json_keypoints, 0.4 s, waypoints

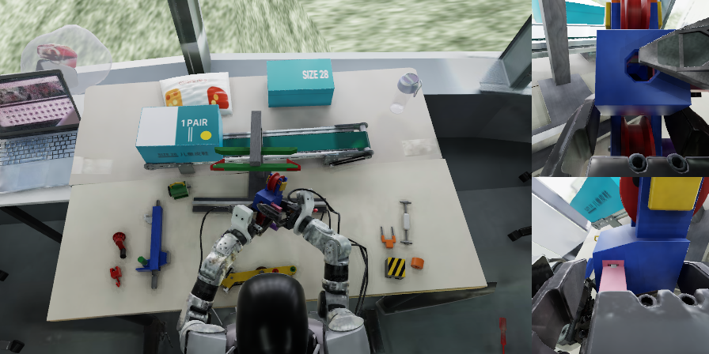R 359 6 108, 60 77 -22, 44 -55 -71, 76. L 361 10 86, 75 -64 -18, -61 -77 20, 50. Camera -30 8 1063, 45 0 -90, -3 -100 -2
{"right": {"points": [286.5, -86.5, 133.7, 337.4, 32.0, 141.8, 380.0, -20.3, 73.8]}, "left": {"points": [271.1, 86.8, 108.4, 339.7, -16.5, 93.3, 382.1, 37.5, 79.2]}}

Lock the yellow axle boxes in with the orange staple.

{"right": {"points": [253.3, -144.9, 144.2, 305.0, -26.5, 150.3, 348.3, -81.3, 83.9]}, "left": {"points": [270.9, 86.8, 108.6, 352.5, -0.2, 89.3, 369.2, 21.0, 83.8]}}
